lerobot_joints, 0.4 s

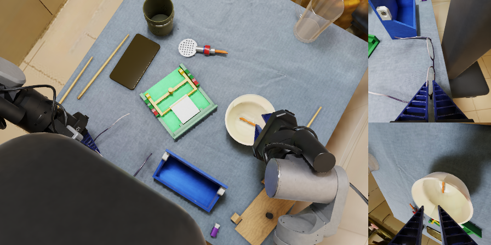R joints -11 -23 10 -118 -30 81 18, 383 -149 111, 43 23 -87, -89 -3 -45, 27. L joints -36 80 -100 -109 -6 -21 66, 102 174 50, -7 -76 -64, -100 8 2, 10. Camera 167 -56 904, 14 9 -99, 52 -85 0
{"right_j1.pos": -11.2, "right_j2.pos": -22.9, "right_j3.pos": 10.3, "right_j4.pos": -117.8, "right_j5.pos": -30.1, "right_j6.pos": 81.3, "right_j7.pos": 18.4, "right_grip.pos": 26, "left_j1.pos": -36.4, "left_j2.pos": 80.4, "left_j3.pos": -100.0, "left_j4.pos": -108.7, "left_j5.pos": -6.2, "left_j6.pos": -20.9, "left_j7.pos": 66.2, "left_grip.pos": 9}

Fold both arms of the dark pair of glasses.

{"right_j1.pos": -11.2, "right_j2.pos": -22.9, "right_j3.pos": 10.3, "right_j4.pos": -117.8, "right_j5.pos": -30.1, "right_j6.pos": 81.3, "right_j7.pos": 18.4, "right_grip.pos": 26, "left_j1.pos": -50.0, "left_j2.pos": 89.8, "left_j3.pos": -107.5, "left_j4.pos": -123.2, "left_j5.pos": -13.4, "left_j6.pos": -15.5, "left_j7.pos": 58.2, "left_grip.pos": 0}
